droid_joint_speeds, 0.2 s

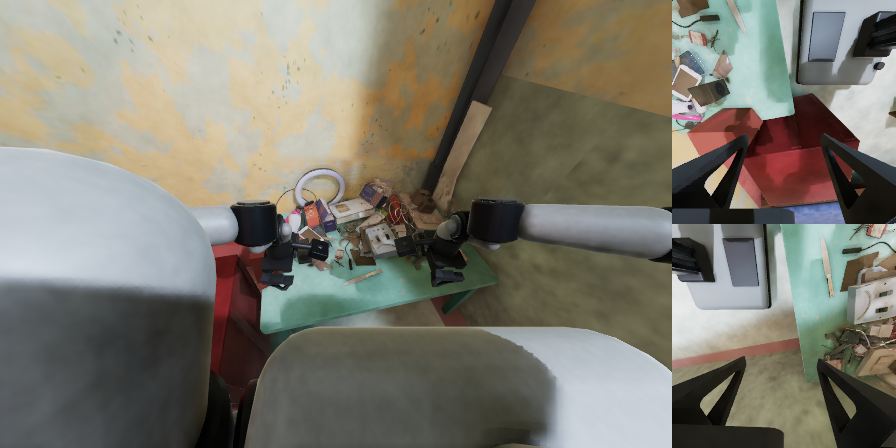R joints -53 74 -74 -141 -7 59 -57, 347 -189 310, 0 -1 -100, 100 -3 0, 89. L joints -53 74 -76 -142 -8 59 -57, 338 186 307, -1 1 -100, -100 -1 1, 89. Torso joints 440. Base. Camera 66 61 762, 70 -1 -72, 0 -100 1

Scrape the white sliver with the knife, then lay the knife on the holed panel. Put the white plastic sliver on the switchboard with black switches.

[0.00, 0.00, 0.00, 0.00, 0.00, 0.00, 0.00, 0.01, 0.00, 0.00, 0.00, 0.00, 0.00, 0.00, 0.00, 0.01, 0.000, 0.049, -0.001, 0.00]
